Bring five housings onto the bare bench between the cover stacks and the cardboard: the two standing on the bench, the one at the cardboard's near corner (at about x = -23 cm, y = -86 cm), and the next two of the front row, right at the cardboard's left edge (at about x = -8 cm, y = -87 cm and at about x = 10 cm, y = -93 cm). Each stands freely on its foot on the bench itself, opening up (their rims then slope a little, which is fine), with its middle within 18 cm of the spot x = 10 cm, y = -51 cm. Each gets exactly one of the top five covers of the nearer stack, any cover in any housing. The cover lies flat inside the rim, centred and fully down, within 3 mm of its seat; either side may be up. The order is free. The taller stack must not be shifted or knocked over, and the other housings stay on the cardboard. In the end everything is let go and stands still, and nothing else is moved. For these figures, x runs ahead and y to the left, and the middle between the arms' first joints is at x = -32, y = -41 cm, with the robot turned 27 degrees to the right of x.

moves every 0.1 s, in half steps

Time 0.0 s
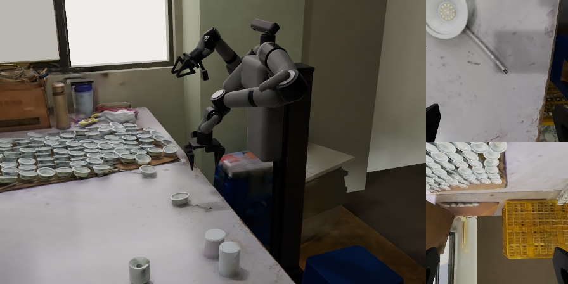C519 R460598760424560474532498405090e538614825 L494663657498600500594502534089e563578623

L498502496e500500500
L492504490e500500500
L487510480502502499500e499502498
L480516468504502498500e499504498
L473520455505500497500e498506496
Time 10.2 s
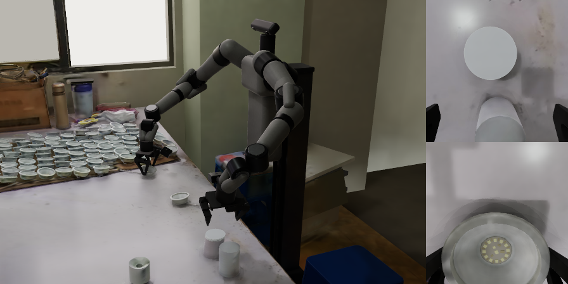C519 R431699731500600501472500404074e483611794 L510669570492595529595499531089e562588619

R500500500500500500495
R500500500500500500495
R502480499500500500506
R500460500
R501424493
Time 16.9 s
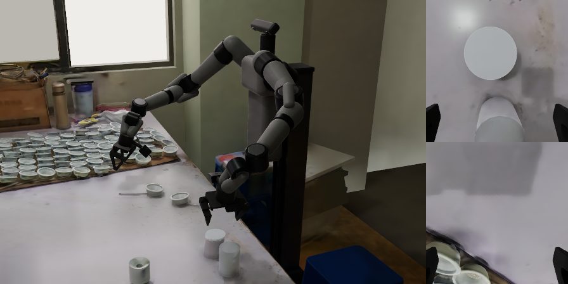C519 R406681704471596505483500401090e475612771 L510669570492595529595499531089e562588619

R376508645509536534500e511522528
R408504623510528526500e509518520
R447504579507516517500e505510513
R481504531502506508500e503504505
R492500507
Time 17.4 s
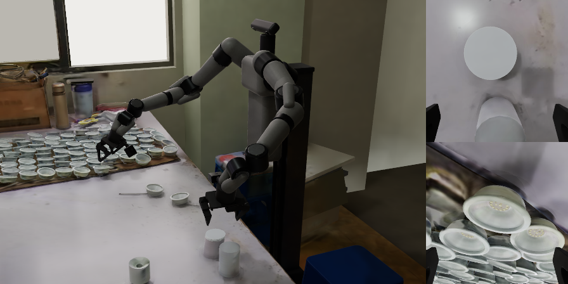C519 R387682729455588518464501407090e477615776 L510669570492595529595499531089e562588619

R495498498
R493498499
R495498498
R494498501
R496500502
hold
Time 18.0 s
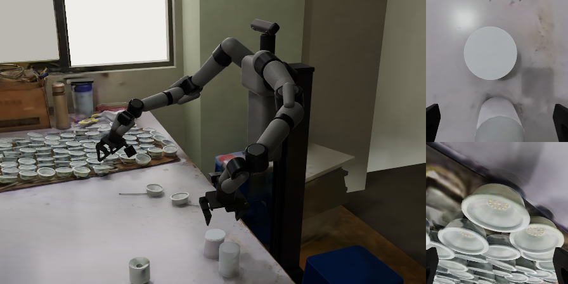C519 R386682729455587518464500407090e477615776 L510669570492595529595499531089e562588619

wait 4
R498506505496498500500
R499514510494498501500
R494528515488498502500
R488538516481496503500
R478554514487498500500
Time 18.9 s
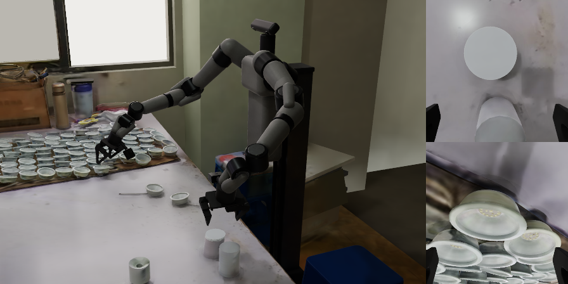C519 R383687731451587508466489407090e478617777 L510669570492595529595499531089e562588619

R471564514495498498500
R486544492
R495514471496496500500
R490504478
R492504493
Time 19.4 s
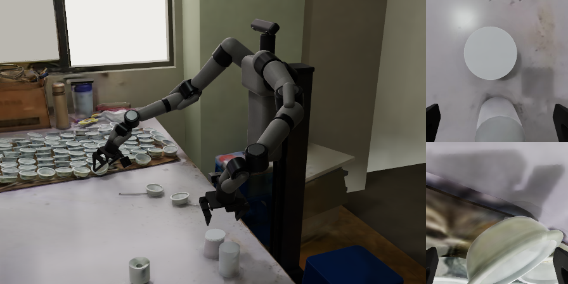C519 R379696733451587506466487407090e476618768 L510669570492595529595499531089e562588619

R496506497
R498498492499498498495
R499496489499498498495
R500494491499498498492
R501496493500498500492
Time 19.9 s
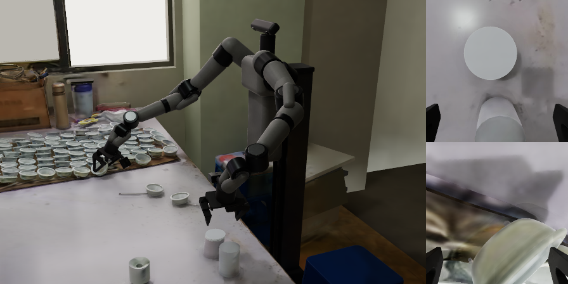C519 R379697733452587506465487407080e476617765 L510669570492595529595499531089e562588619

R501496493500498500492
R500496496500498500492
R501496497498500501492
R501498497500500500492
R500498500500500500493
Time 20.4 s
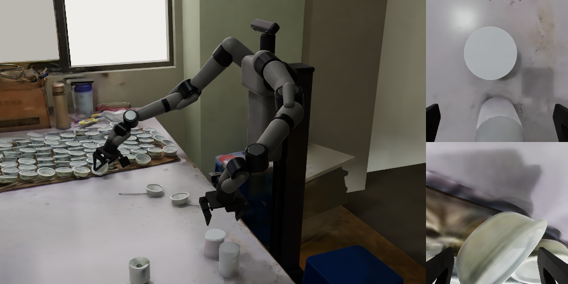C519 R379696732451587505466486407064e476617766 L510669570492595529595499531089e562588619

R502504504
R501502502
hold
hold
hold
R500482500
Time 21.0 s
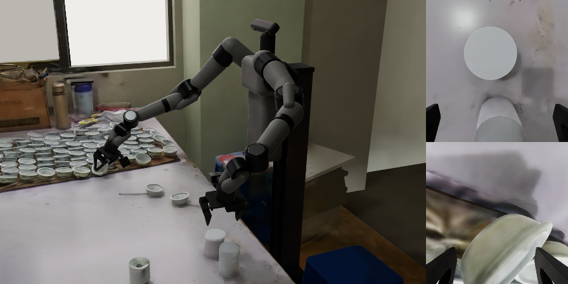C519 R379696732452587505466487407061e476617767 L510669570492595529595499531089e562588619

R500462500
R502422495
R506402494
R502434499
R498480508
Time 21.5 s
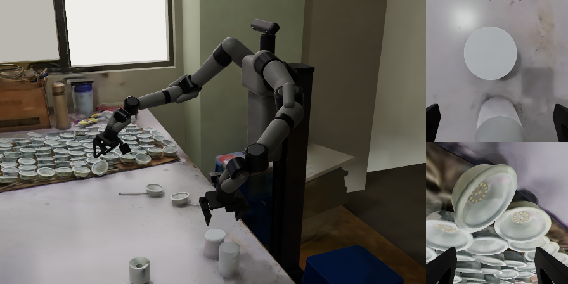C519 R380680729451587504467486407061e476614776 L510669570492595529595499531089e562588619

R499502507
R503504505
R502504504
R500504504
hold
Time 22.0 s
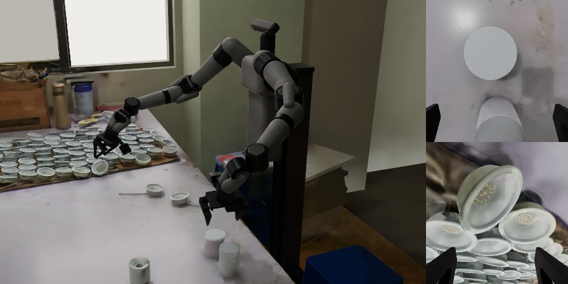C519 R380681730451587505467487407061e476614775 L510669570492595529595499531089e562588619

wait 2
R493510479
R486522458
R489528451
R492518456496496500500
R495516478
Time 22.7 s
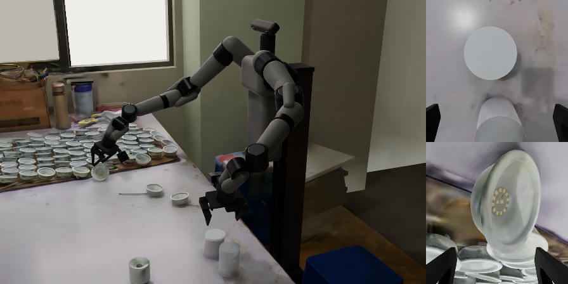C519 R379687725452588506466487407061e475615766 L510669570492595529595499531089e562588619

R498518492
R501512502
R507504505
R508504511
R510510522
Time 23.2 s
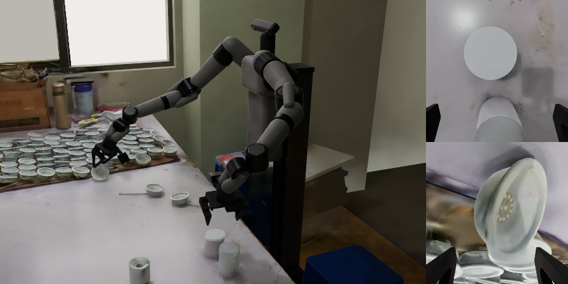C519 R379689725451587504467486407061e475615766 L510669570492595529595499531089e562588619

R513516527
R511512524
R512486518
R517460514
R526438518501500502530
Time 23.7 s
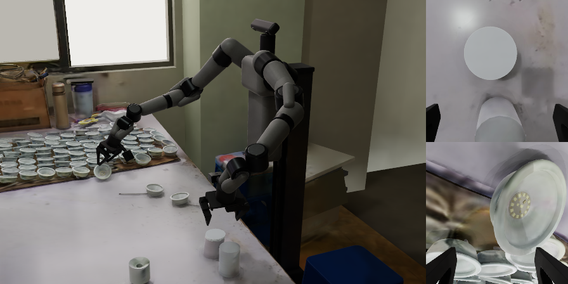C519 R384686730452588504467487407067e478617776 L510669570492595529595499531089e562588619

R533432527501500502530
R523464526503500501517
R507496521
R504508507
R503504501
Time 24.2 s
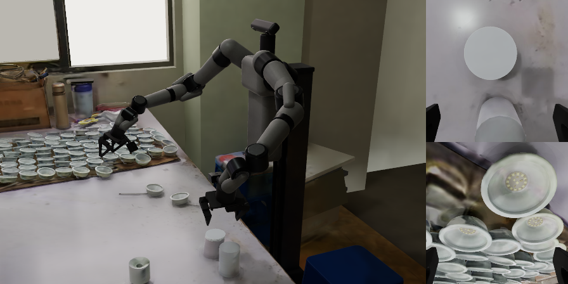C519 R387679733451587505467487406090e480615785 L510669570492595529595499531089e562588619

hold
hold
R511514474
R520526448
R520524453
R507524471
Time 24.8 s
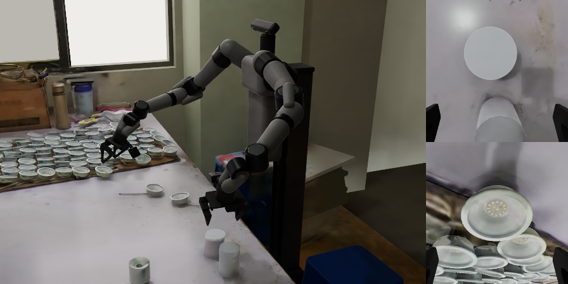C519 R390684726452588505468487406090e480618781 L510669570492595529595499531089e562588619

R492524493
R478542498
R468552488
R473548492
R482522485
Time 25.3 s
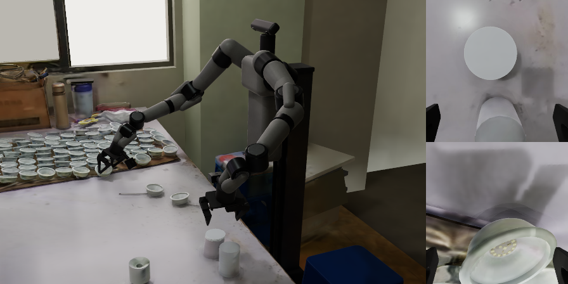C519 R386696728452588508465489407090e478620773 L510669570492595529595499531089e562588619

R484506484
R486498487
R492500493
R496498493498498501495
R496494493498498501495
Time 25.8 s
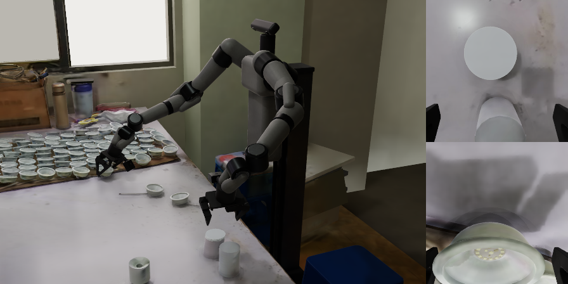C519 R384698727452587507466488407088e478620768 L510669570492595529595499531089e562588619

R496492493498498501492
R496492493498498501492
R496492493498498501492
R497494495498498501492
R498496496498500501492
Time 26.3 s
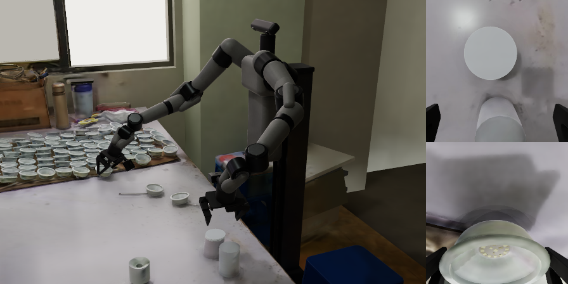C519 R384697726452587506466488407074e477620768 L510669570492595529595499531089e562588619

R499498498498500501492
R499498498500500500495
R500500500500500500495
R500480500500500500506
R500460500
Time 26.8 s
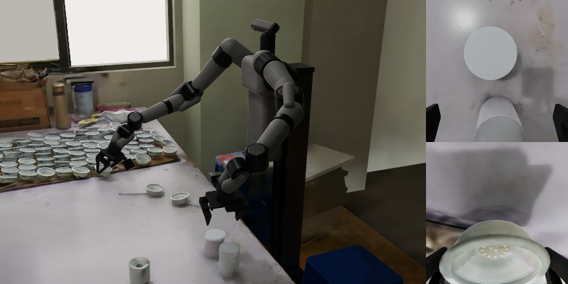C519 R383694725451587504466486407073e477619770 L510669570492595529595499531089e562588619

R504426498
R509410500
R504438503
R498478508
R505510513
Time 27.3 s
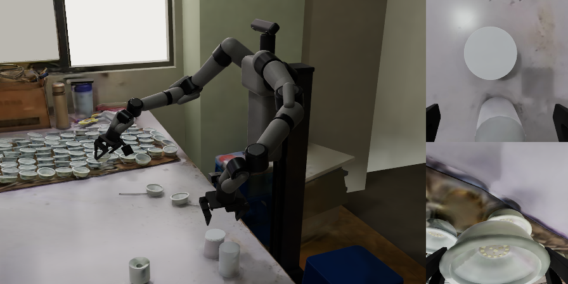C519 R384679722450586503468485406073e477616776 L510669570492595529595499531089e562588619

R507514512
R506512511
R506512511
R505510509
R502506508
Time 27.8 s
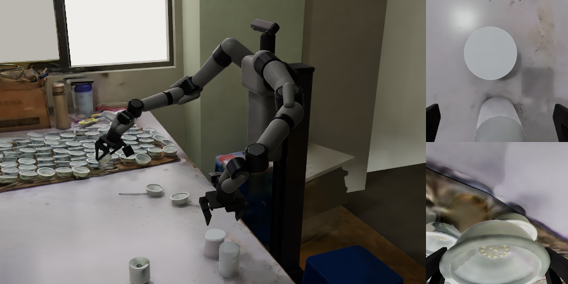C519 R384680723451587505467486406074e477616776 L510669570492595529595499531089e562588619

R502502504
hold
hold
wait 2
R519502476500498500500
R539502454500496500500
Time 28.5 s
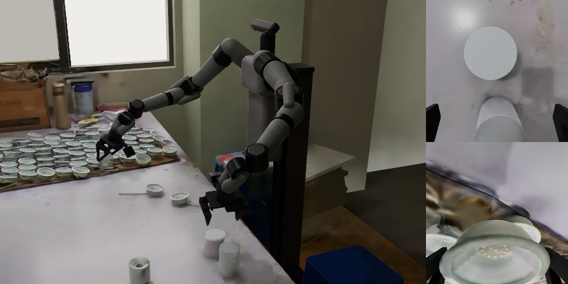C519 R387681723451587506467488406074e478616777 L510669570492595529595499531089e562588619

R548502437497492499500
R545498437497490499500
R542496438498490501500
R542496436498490501500
R543494433496488502500
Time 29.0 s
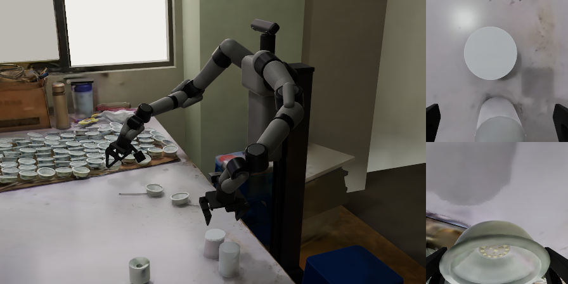C519 R398682709452588502475488404074e479619776 L510669570492595529595499531089e562588619

R543494433496486502500
R541494437498486501500
R541494437498486501500
R543490433499484503500
R543492433499484503500
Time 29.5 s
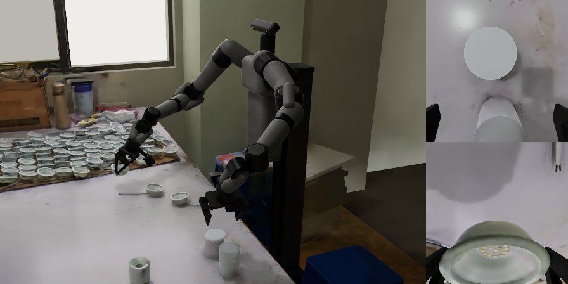C519 R408683696452588497485488402074e480621774 L510669570492595529595499531089e562588619

R543492433496482502500
R543492433496482502500
R541492434496482502500
R547492431498480501500
R546490429498480501500
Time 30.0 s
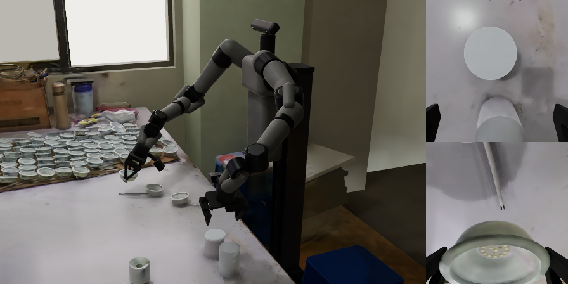C519 R420683681453588489500488401074e480623768 L510669570492595529595499531089e562588619

R544488430496482502500
R542488431496482502500
R543490433499480503500
R541492437499482503500
R540490435498482501500
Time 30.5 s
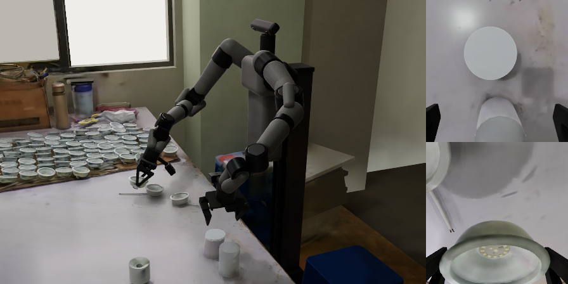C519 R432683666456588482514488402074e481624761 L510669570492595529595499531089e562588619

R540490435498482501500
R541488434496484502500
R543488433496484502500
R543490433496484502500
R542492436499484503500
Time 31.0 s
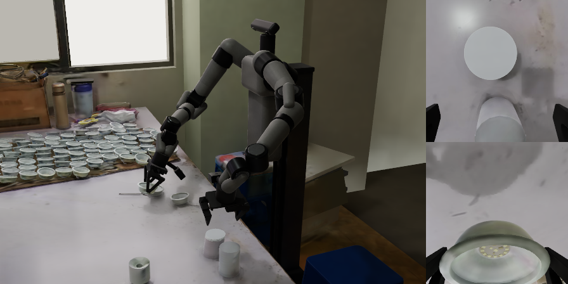C519 R442683653458588477526487404074e482625752 L510669570492595529595499531089e562588619

R543490433498484501500
R544490430496486502500
R539488438496488502500
R535496447496490502500
R528504455498492501500
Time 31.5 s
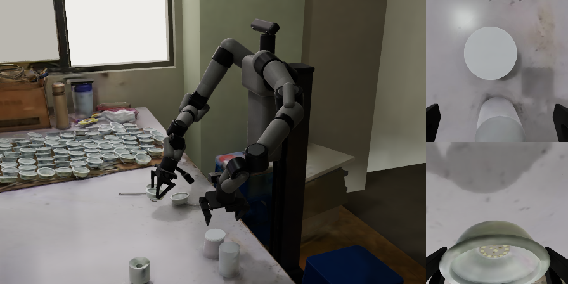C519 R451683640460587473535487407074e485624742 L510669570492595529595499531089e562588619

R525520466498492501500
R522526470498492501500
R514546481
R508562486
R507546492
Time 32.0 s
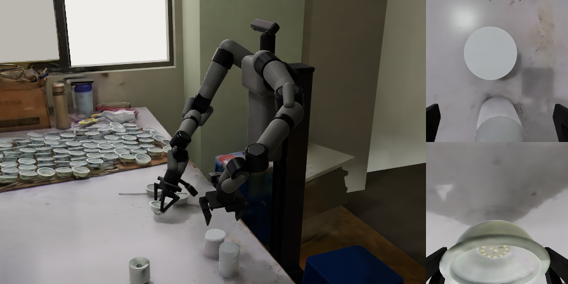C519 R454695637461588473539489408074e488626736 L510669570492595529595499531089e562588619

R504522491
R501504486
R500498484
R500502491
R501500493497500499518
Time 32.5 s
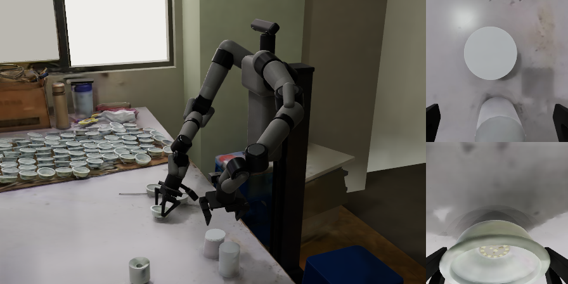C519 R455698636461588472539488409076e489626734 L510669570492595529595499531089e562588619

R501498493497500499518
R501498493497500499511
R501496493
R501496493
R501496493
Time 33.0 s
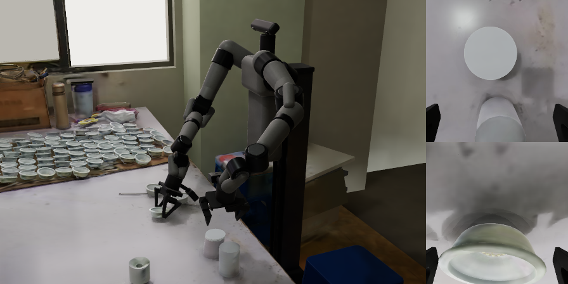C519 R455698636461588472539488409090e489626735 L510669570492595529595499531089e562588619

R513470502
R524444514
R512416526
R488406536
R475400541
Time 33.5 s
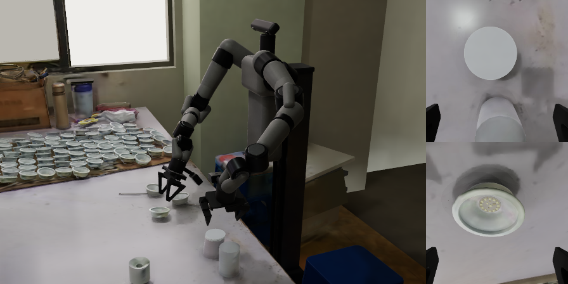C519 R458681639462587470538486409090e485626744 L510669570492595529595499531089e562588619

R479396537
R485398535
R483398536
R487438526
R491480512
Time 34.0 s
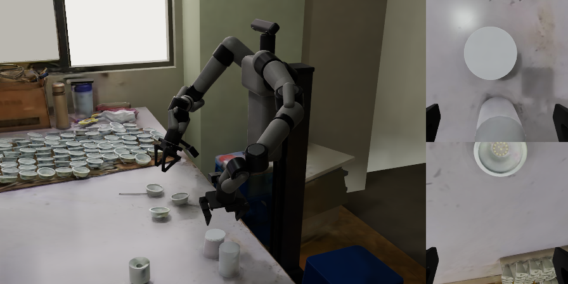C519 R455658645461587469538485409090e480620751 L510669570492595529595499531089e562588619

R498504508
R500506509
R499504507
R501504506
R502502504
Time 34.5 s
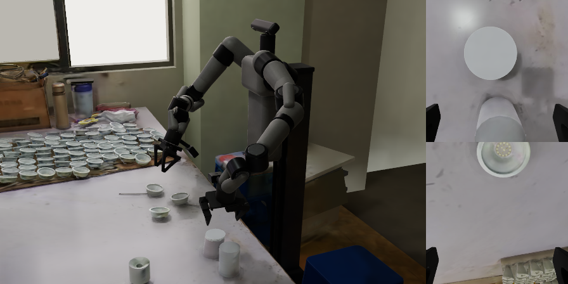C519 R455659646461587470538486409090e480620751 L510669570492595529595499531089e562588619

hold
hold
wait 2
R496508509502502499500e498500505
R484528534505506493500e495498521
R468556570510510485500e492494543
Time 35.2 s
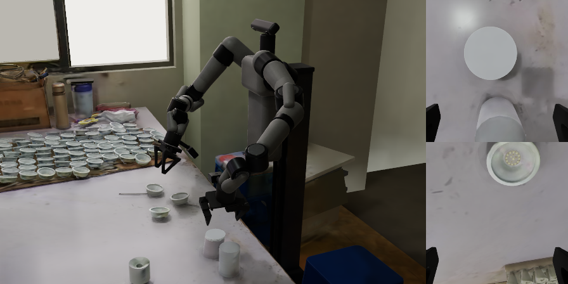C519 R455662648463589472537487408090e479620753 L510669570492595529595499531089e562588619

R448574608514518481500e488488566
R433588644517526477500e489480584
R423586672515534473500e491470596
R418574695514542472500e496460605
R417558712513548474500e502452608
